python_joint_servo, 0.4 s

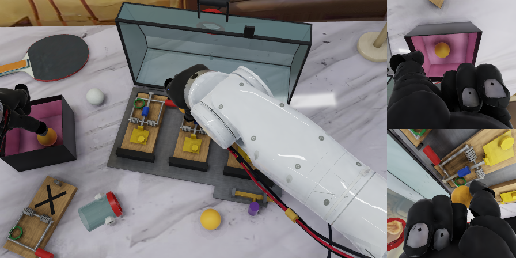R joints -49 -80 30 -66 -63 5 33, 554 31 75, 0 0 -100, -99 -12 0, 35, tips -60 -106 192, -48 -152 203, -50 -116 104, -25 -109 113, -14 -107 107. L joints 70 -36 -55 -95 35 37 -40, 489 352 103, 7 -30 -95, 70 70 -17, 56, tips -35 103 213, -19 165 217, -23 116 122, -2 109 119, 11 106 111. Camera 158 -5 698, 47 4 -88, 2 -100 -4
right.servo_j([-0.850, -1.403, 0.520, -1.153, -1.097, 0.089, 0.581])
right.gripper.move(0.035)
right.move_thumb(-0.060, -0.106, 0.192)
right.move_index(-0.048, -0.152, 0.203)
right.move_middle(-0.050, -0.116, 0.104)
right.move_ring(-0.025, -0.109, 0.113)
right.move_little(-0.014, -0.107, 0.107)
left.servo_j([1.217, -0.622, -0.956, -1.655, 0.610, 0.643, -0.703])
left.gripper.move(0.056)
left.move_thumb(-0.035, 0.103, 0.213)
left.move_index(-0.019, 0.165, 0.217)
left.move_middle(-0.023, 0.116, 0.122)
left.move_ring(-0.002, 0.109, 0.119)
left.move_little(0.011, 0.106, 0.111)

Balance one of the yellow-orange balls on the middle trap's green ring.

right.servo_j([-0.825, -1.432, 0.534, -1.087, -1.090, 0.084, 0.566])
right.gripper.move(0.027)
right.move_thumb(-0.061, -0.106, 0.192)
right.move_index(-0.048, -0.153, 0.203)
left.gripper.move(0.055)
left.move_thumb(-0.035, 0.102, 0.214)
